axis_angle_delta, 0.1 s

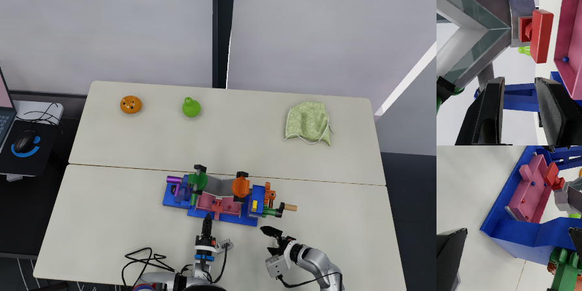R 246 -154 126, 42 68 -61, 53 36 77, 81. L 312 27 94, 100 -5 5, 5 5 -100, 24. Camera 39 -18 1109, 47 3 -88, 6 -100 0

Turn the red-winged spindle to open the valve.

right position: 0.0 0.0 0.0; gripper: 8.2
left position: -0.9 0.2 0.4; rotation: 0.23 0.83 -0.50 5.3; gripper: 2.4
